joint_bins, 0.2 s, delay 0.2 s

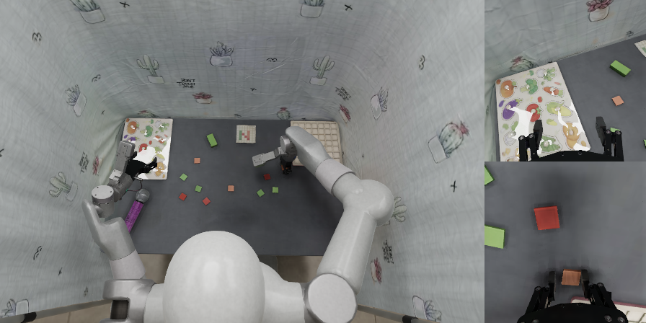R joints 78 28 -111 -59 14 15 60, 499 -218 22, -1 0 -100, 97 24 -1, 33. L joints 2 11 -23 -116 23 53 -58, 467 322 200, 79 -21 -58, -29 -96 -4, 71. Camera 64 -27 1223, 36 -1 -93, 0 -100 1

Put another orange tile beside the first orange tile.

127 128 129 130 129 131 128 121 128 128 128 128 128 128 128 255
